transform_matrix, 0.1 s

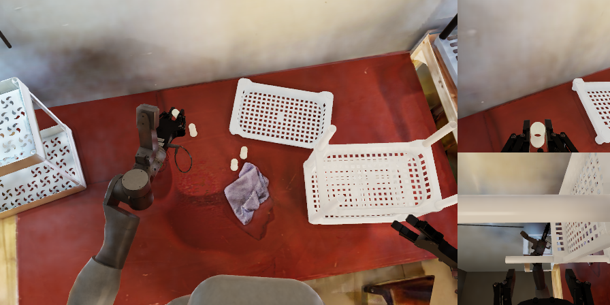R 215 -367 226, 64 76 0, 0 0 -100, 69. L 542 143 124, 88 -33 -35, -31 -94 11, 19. Camera 106 21 1084, 31 -1 -95, -4 -100 0
right matrix: 0.765 -0.001 0.644 0.215 -0.644 0.002 0.765 -0.367 -0.002 -1.000 0.001 0.226; gripper: 0.069
left matrix: 0.370 -0.308 0.876 0.542 -0.012 -0.945 -0.327 0.143 0.929 0.110 -0.354 0.124; gripper: 0.019

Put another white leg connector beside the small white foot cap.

right matrix: 0.765 0.000 0.645 0.215 -0.645 0.001 0.765 -0.367 -0.001 -1.000 0.001 0.226; gripper: 0.070
left matrix: 0.303 -0.589 0.749 0.539 -0.151 -0.806 -0.573 0.059 0.941 0.061 -0.333 0.127; gripper: 0.003
